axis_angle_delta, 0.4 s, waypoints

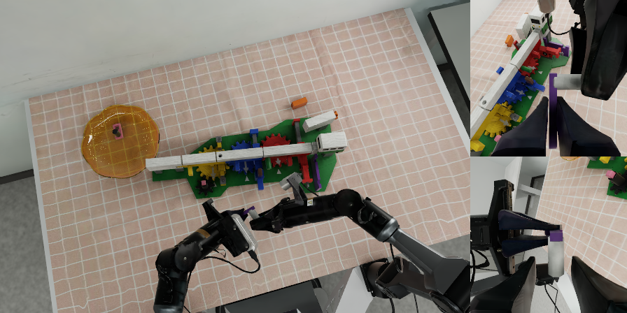R 230 18 255, 9 87 -48, 26 -49 -83, 38. L 257 56 243, 29 -70 -65, -95 -27 -14, 8. Camera 167 97 1180, 25 -7 -97, -27 -96 0

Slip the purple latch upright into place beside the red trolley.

right position: 0.4 0.1 -0.1; rotation: -0.13 -0.67 -0.73 1.0; gripper: 3.9
left position: 0.0 0.0 0.0; gripper: 0.0
